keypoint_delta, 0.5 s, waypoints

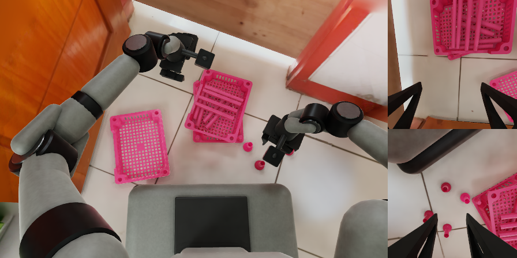R 244 759 185, -13 97 -20, -85 -1 53, 41. L -13 696 421, 31 94 14, -35 24 -91, 88. Camera 942, 1 95 30, 100 -1 0

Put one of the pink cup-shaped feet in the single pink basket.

R516555484479494481485494504 L460447519506506525506479526
